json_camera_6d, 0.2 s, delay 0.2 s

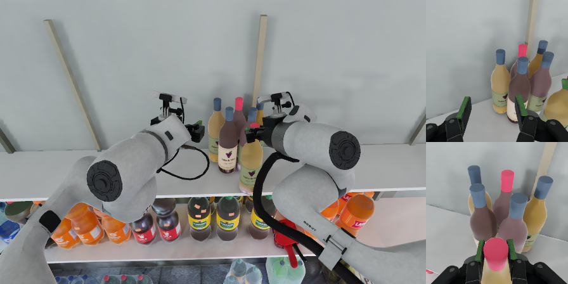R 131 -39 729, -32 -16 93, 93 -25 27, 29. L -71 -57 671, 31 -36 88, 95 20 -25, 60. Camera 710, -1 -77 -64
{"right": {"position": [0.131, -0.039, 0.729], "rotation": [-0.188, -0.955, -0.230, 0.930, -0.249, 0.272], "gripper": 0.029}, "left": {"position": [-0.071, -0.057, 0.671], "rotation": [0.087, -0.909, -0.407, 0.946, 0.203, -0.251], "gripper": 0.060}}

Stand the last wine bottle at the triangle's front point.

{"right": {"position": [0.115, -0.061, 0.721], "rotation": [-0.197, -0.937, -0.288, 0.901, -0.289, 0.325], "gripper": 0.000}, "left": {"position": [-0.070, -0.059, 0.671], "rotation": [0.086, -0.909, -0.407, 0.947, 0.201, -0.250], "gripper": 0.060}}
